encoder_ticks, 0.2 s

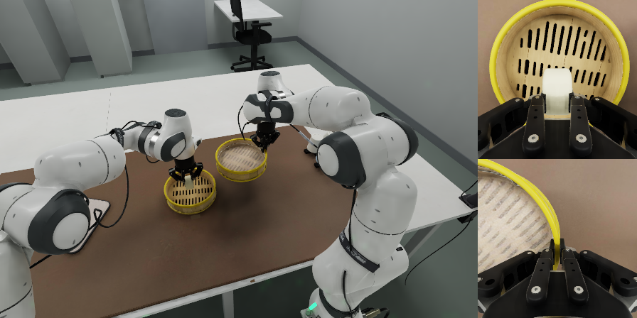R joints -2 7 6 -109 0 115 2, 583 -360 164, 0 0 -100, 7 -100 0, 10. L joints -32 29 -13 -89 8 117 -44, 546 -17 93, 1 0 -100, 2 -100 0, 28. Camera -213 -11 897, 71 -21 -68, -28 -96 0
2024,2133,2113,807,2045,3358,2066,10,1679,2373,1905,1038,2135,3384,1543,28

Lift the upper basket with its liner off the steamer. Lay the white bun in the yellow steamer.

2024,2132,2113,807,2045,3358,2066,0,1679,2439,1911,1069,2138,3411,1537,29
